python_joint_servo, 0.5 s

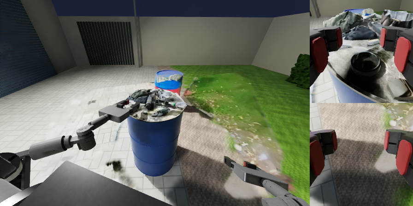R joints 104 -89 71 90 -12 -58 -158, 705 -415 657, 75 -2 -67, 0 -100 2, 106. L joints -90 -45 127 -118 40 43 -79, 802 440 935, 97 -6 -21, -8 -100 -5, 91. Torso joints 478. Base. Head 18 33. Camera 127 16 1430, 80 26 -54, 31 -95 0
right.servo_j([1.824, -1.550, 1.237, 1.564, -0.209, -1.010, -2.755])
right.gripper.move(0.106)
left.servo_j([-1.575, -0.787, 2.223, -2.067, 0.693, 0.749, -1.386])
left.gripper.move(0.091)
torso.move(0.478)
base.move(0.000, 0.000, 0.000)
head.move(0.314, 0.574)

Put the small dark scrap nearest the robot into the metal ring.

right.servo_j([1.810, -1.555, 1.244, 1.497, -0.230, -0.933, -2.741])
left.servo_j([-2.067, -0.744, 2.894, -2.157, 0.544, 1.329, -1.555])
left.gripper.move(0.106)
torso.move(0.503)
base.move(0.000, 0.000, -0.003)
